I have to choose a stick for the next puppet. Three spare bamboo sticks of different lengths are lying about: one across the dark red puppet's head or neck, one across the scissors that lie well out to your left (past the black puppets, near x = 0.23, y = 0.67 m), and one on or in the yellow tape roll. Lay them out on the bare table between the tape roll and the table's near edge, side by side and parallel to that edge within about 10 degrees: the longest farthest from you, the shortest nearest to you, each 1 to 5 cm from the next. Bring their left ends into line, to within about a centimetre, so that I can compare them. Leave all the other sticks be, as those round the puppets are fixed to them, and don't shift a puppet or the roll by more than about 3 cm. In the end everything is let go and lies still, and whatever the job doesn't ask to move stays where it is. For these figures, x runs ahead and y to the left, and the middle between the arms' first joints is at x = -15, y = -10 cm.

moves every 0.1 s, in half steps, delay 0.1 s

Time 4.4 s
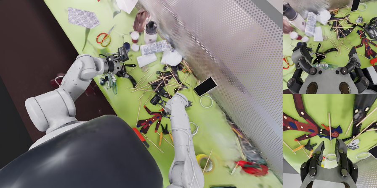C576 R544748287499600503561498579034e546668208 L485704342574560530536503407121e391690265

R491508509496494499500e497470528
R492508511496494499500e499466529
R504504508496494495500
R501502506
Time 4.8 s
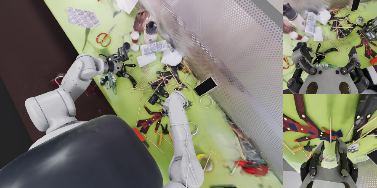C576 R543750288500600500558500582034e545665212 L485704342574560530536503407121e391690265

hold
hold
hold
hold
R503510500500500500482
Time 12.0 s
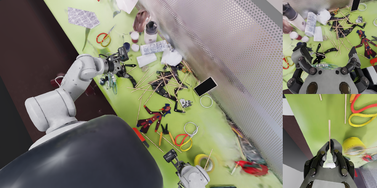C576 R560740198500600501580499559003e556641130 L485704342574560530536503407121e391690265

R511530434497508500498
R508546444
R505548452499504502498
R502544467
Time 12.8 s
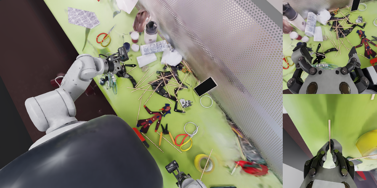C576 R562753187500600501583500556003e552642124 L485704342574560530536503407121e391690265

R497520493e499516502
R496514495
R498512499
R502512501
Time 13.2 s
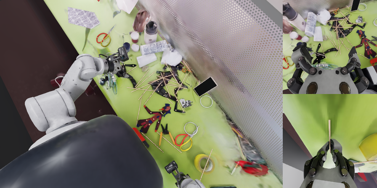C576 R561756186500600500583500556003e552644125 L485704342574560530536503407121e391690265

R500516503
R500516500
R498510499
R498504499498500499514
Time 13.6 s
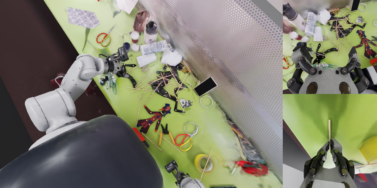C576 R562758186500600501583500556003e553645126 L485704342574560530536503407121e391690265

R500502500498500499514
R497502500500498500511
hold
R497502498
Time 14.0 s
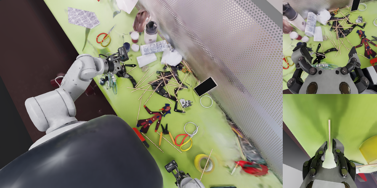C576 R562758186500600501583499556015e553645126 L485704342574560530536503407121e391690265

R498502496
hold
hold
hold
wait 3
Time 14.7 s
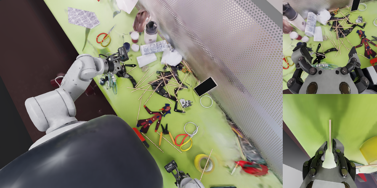C576 R561759186500600501582500557015e552644125 L485704342574560530536503407121e391689267

hold
R500480500 L486508517503502507494
R500460500 L472516536504506515494
R510446507500510500500 L460520552505506521485
R516442512501518498500 L456520557506506522488
R521442512502518497500 L455522559508508523492
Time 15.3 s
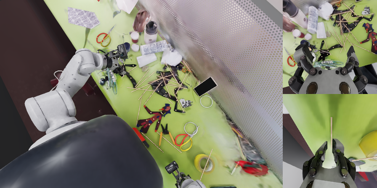C576 R561750186499600500586501552015e551642123 L478708351567568529531510405106e389688274

R516460509501512498500 L471514541504506515500
R516466509501514498500 L471512541504504515488
R515460510501518498500 L463518548505506521488
R519452511501522498500 L455522559507508525492e471460561
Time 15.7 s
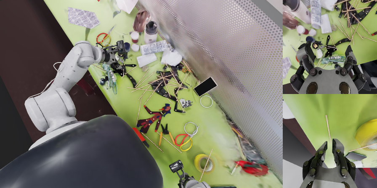C576 R563743187499600500591501542015e549640121 L471712359558576529524517405094e386684283

R516466509501514498500 L471514541504504515500e470462545
R517468510501514496500 L469518537504506515488
R517464510500520497500 L461524544505508521488
R521456512501522498500 L452524557507506525492
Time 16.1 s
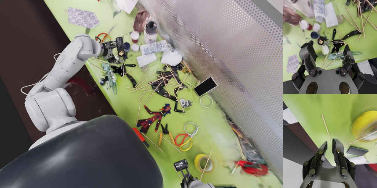C576 R566736188499600500595501530015e549639120 L463716369550582529517523404083e382678292

R517470510501514498500 L470514538504504515500e482462539
R521476512501514498500 L472516536504506515488e480454542
R524476515501518498500 L460524545504508522488
R532470518501520498500 L452526557504508525492
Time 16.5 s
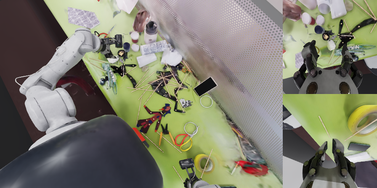C576 R569731190499600500598501518015e549638121 L456719378540587530509529405071e379671300

R521480512501514498500 L470514538504504515500
R526486516500514497507 L470514538504504515488e489452536
R530490519500518500507 L465520546506508519488e489438546
R539486525501520498505 L449526557507508527492
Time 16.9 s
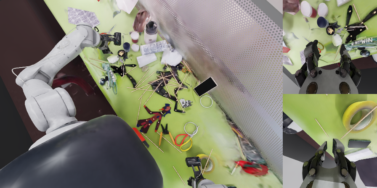C576 R574728193499600500600501506021e551638123 L449722387531590532501533406060e379664308

R527490517501514498500 L466520534503504517500
R529494518501514498506 L470516538504506515488e504454535
R536498521500520500506 L463520548505508521488e509440546
R543498526498522499500 L448524556506508526492
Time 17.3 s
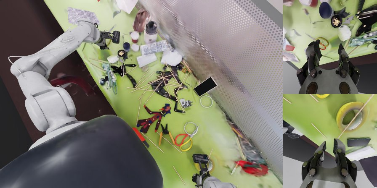C576 R580727196499600501600501494026e554639126 L442727396520592534492536407048e380655315

R529498521498512499500 L466516537503504517500
R528500520500512500500 L469516537503504517489e518458533
R534504522500520500500 L465524546505508521489e528456540
R541506525501522498500 L452526557507508527493
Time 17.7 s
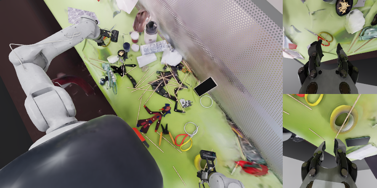C576 R586728199500600500598500481027e557639131 L434731404509593536483537408037e384648322

R523504519501512498500 L470516535506504516500
R522510518500514500505 L482524532503504512500
R528518520502520501505 L473542537506508519500
R533522523502520501500 L473548537505506521500e544532514
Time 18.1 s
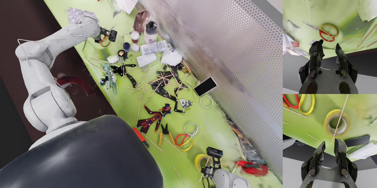C576 R592730203500600500595500470031e560641136 L427737413497592540473538411036e389649326

R520514517500514500500 L486530522503504512500e530512514
R516512516500510500500 L489524522503504510500
R514512515500510500500 L489528519502504511500
R515512513500510500500 L490532515502502511500
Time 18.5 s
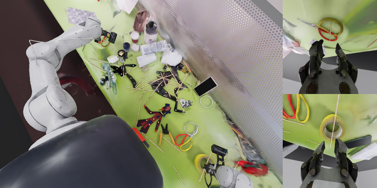C576 R596734205500600500592500461031e562642140 L423743417489590542467536413036e395654327

R511510513502508501500 L493524513501502508500
R510508510502508501500 L493520510501502506500e519502508
R509506509500506500500 L496514509502502504500e516496509
R506504509501504498500 L494510508501502506500
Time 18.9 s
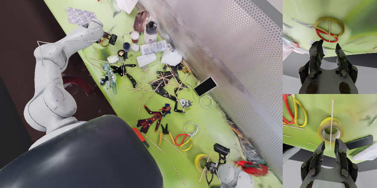C576 R598735206500600500590500457031e563643142 L422748419486589543464536414036e400657328

R504504508501504498500 L494508508501502506500
R504504505 L497510505
R504502508500504500500 L498510503500500503500
R504502508e506492512 L497508505502500504500
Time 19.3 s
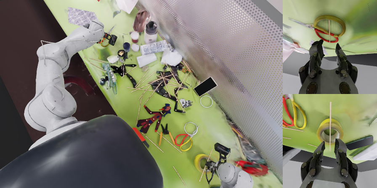C576 R599736207501600500589499455031e563643144 L421749421484589544462535414036e402657329

R504502508502504501500e505490511 L499508504
R505498503 L499504502
R502496504 Le501492506
R500498503 Le501490506
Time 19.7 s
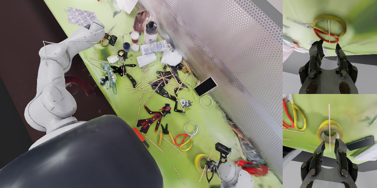C576 R599737207500600501588500453031e564642145 L421750421483588544462535414036e403658329

L499498504
R499498504 L500498503
R499498504
R500498503
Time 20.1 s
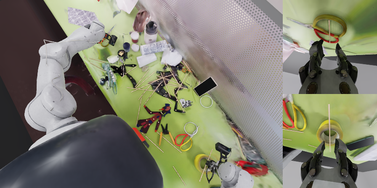C576 R599737207500600501588500453031e564642145 L421750421483588544462535415036e404657330

R500498503
R499498504
R499498504
R499498504
R499498504
R499498504
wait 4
R500504500 L499504502500500500493
R500508500 L498506503500500500493
R500512497500500500494 L499508504500500500491
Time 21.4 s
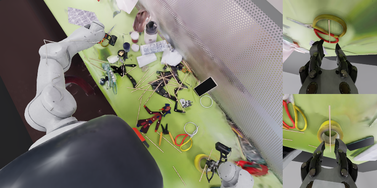C576 R599737208500600501588500453031e564643145 L420751421483588544462535415031e404657330

R500514497499500502494 L501510506500500500494
R500514497 L501510506
R498512499 L502508504
R497512498500498500495 L501508506500500500494
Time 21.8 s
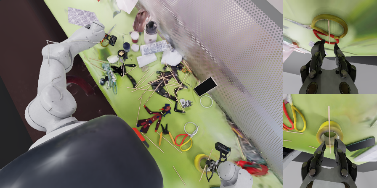C576 R600739208500600501588500453026e564643146 L420752422482588544462535415025e406658330

R497512498500498500495 L501510506500500500494
R498514496 L501510506
R500512497 L502508504
R500512497 L500508503500498500495
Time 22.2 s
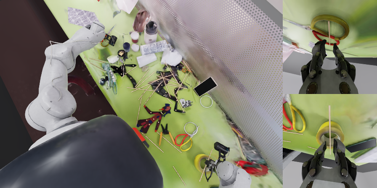C576 R599741207500600501588501453022e564644146 L419754423482588544462535415020e409659330

R498514499 L499508504500498500495
R498514499 L501510506e518498506
R500512497 L501508506e515496506
R500512497498500499494 L499506504
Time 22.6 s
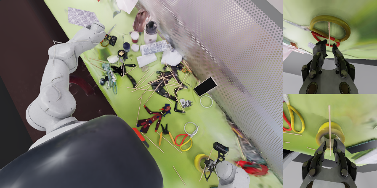C576 R599743208500600501588501453022e564645147 L419756424482588544462535414015e412660331

R500514497498500499494 L501508506
R498514499 L502508504
R500512497 L502508504
R500514497 L501510506
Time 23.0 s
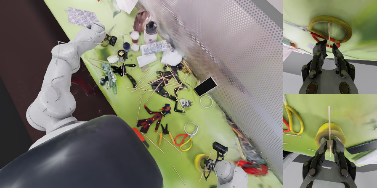C576 R599745208500600501588500453016e564645147 L419757425482588544462535414015e415661331

R500510497 L500508503
R498506496
R500504497
hold
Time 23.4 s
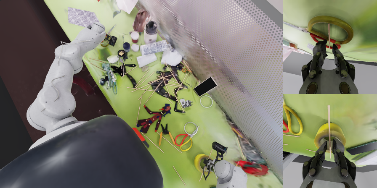C576 R599746207500600500588500453016e564646148 L419758425482588544462535414015e417661331

hold
R498502499500498500483 L502500501500500500485
R498502499500498500484 L502500501500500500485
R498502499500500500493 L502500501500500500494
hold
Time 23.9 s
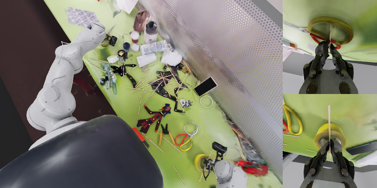C576 R599746208501600501588500453003e564646147 L419759425482588544463535414000e417661331

hold
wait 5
R496474495 L501478498
R491446491 L501456498
R480430480 L503438492
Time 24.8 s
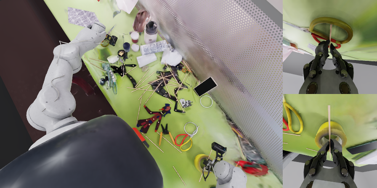C576 R598742206500600500589500454003e563644145 L419754425482588544463535414000e413659331

R465434473 L510432483
R476460478 L510458485
R496482492 L503486495
R503494500 L498502496
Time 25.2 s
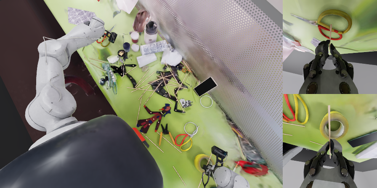C576 R593734203500600500588500453003e561641138 L421746423482588544462535414000e404654331

R503496500
R504496501
R504496501
R504496501
R504496501
R504496501
R502496501
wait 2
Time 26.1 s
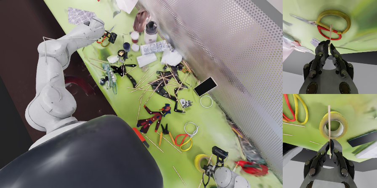C576 R593734203501600501589500454003e561641137 L421746422482588543463534414000e403653331

hold
R495500497500492500498 L509482487495496497500
R490502493500484500498 L519466474491494496500
R485506487500478500498 L527450470489494495500
R482508484500474500498 L530446465487494493500
R482508484499474502498 L533442464487494493500
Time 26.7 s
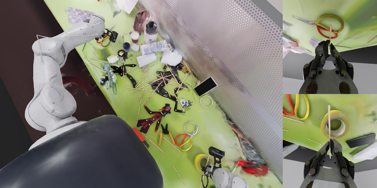C576 R591734201501600501595499467003e560640136 L425738416483592535468529410000e400649331

R487504491500486503498 L521464478493498495500
R489504492502486501498 L522466476493498495500e491468506
R485506490500478500498 L524458463488494496500e491464506
R482508484500474500498 L533442464486494495500
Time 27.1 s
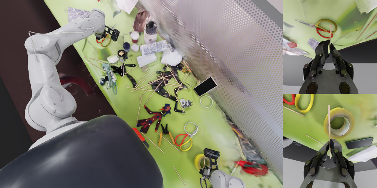C576 R588735199500600500599500484002e559640134 L430728408485595526473521406000e397643332

R487504491500484500498 L522464479493496495500
R488504489500486500498 L527472475493496495500
R484506488500478500498 L533470457486492495500
R479508485502476501498 L545464451484492491500
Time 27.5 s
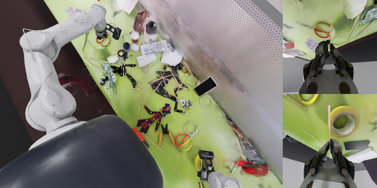C576 R586736197501600500600499496002e558640132 L435723401486597518478515404000e396640332

R485506490502486501498 L527474473492496494500
R487506488499484502498 L529486469493496495500
R484506488499478502498 L537490452489494495500
R480508486500476500498 L548490441486494492500
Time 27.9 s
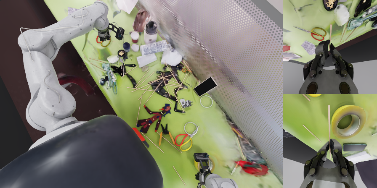C576 R583737195500600500600500510002e556639130 L442719393490599510482508402000e396639332

R485506490500484500498 L529494467492496497500
R484508488500484503498 L530498465492496497500
R482508487500478503498 L539500449487492493500e507490505
R477510484499476502498 L549500439486494492500e508490506
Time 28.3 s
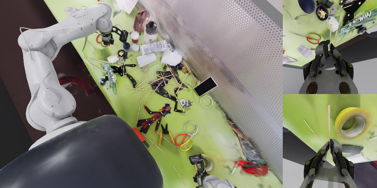C576 R581737193500600501597500524002e555639128 L449719383493600501487500401000e396638333

R483508490499486502498 L527498465492496497500
R483510490500484503498 L530498465492496497500
R480514486502478501498 L538500451488494496500
R477518481499476502498 L549500439485494494500
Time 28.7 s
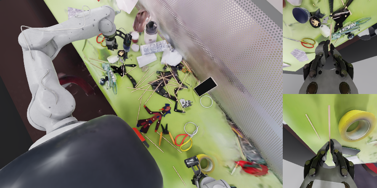C576 R578739191501600501592499538002e554639126 L456718374496600493491493401000e397638333

R480512486499486502498 L531500463491496496500
R481520489500486503498 L531500463491496496500
R477532484500478503498 L539500449489494495500e507494505
R472540477499476502498 L550500437487494493500e511494505
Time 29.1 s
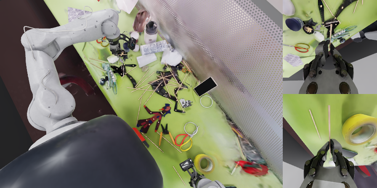C576 R576743189500600501586499551002e552640125 L463718364500599485495485401000e399639334

R477526484499486502498 L528500464492496497500
R479536488 L530500465491496496500
R483554490 L539500449487494493500
R480564486 L544500443487494493500
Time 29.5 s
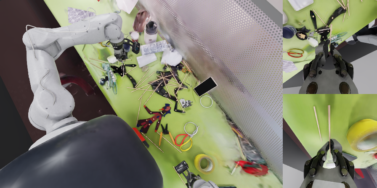C576 R572751187501600501583499556002e553641125 L471718353505597477499477403000e401639334

R483544490 L530500462492496497500
R489526495 L525502469492498497500
R496516499 L525500469492496497500
R496512499 L524500470492496497500e509494504
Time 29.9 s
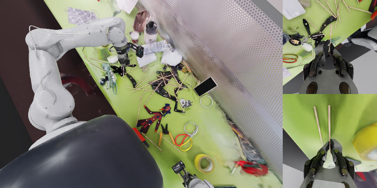C576 R571756186500600501583499556002e554643127 L476718346507595471501471404000e402640335

R496510499 L519502474494498498500e507490505
R496510499 L514500483497498498500
R497508498 L512498487
R497508498 L510498490498498499500
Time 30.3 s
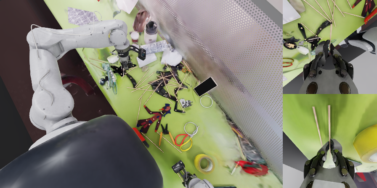C576 R571757186500600501583500556002e554643127 L479718343509595469501469405000e403639335

R496506499 L510500490
R496506499 L510500490497498498500
R496506499 L510500490
R497506498 L509502491
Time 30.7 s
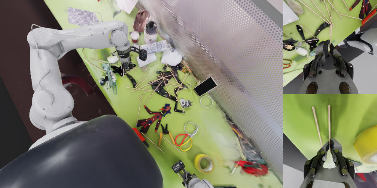C576 R571758186500600501583500556002e554644128 L480718341510594468502467406000e403639335

R496506499 L506502492
R496504499499500502514 L503502495e505490503
R496504499499500502514 Le505490503
R497504498500500500511e493508495
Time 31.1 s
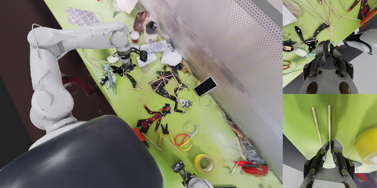C576 R571758186500600501583500556013e554644128 L481718340510594467502467406000e404639335

R497502498e495508494
R495502494
R495502497
R497502498
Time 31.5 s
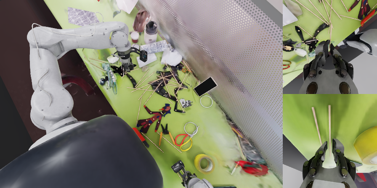C576 R571758186500600501583499556015e553644127 L481718340510594467502467406000e404639336

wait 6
R500476500 L513500485494498498500
R500454500 L525500469490496497500
R502436514505508506500 L537502452488494496500
R500430524508518513500 L541504443486494495500
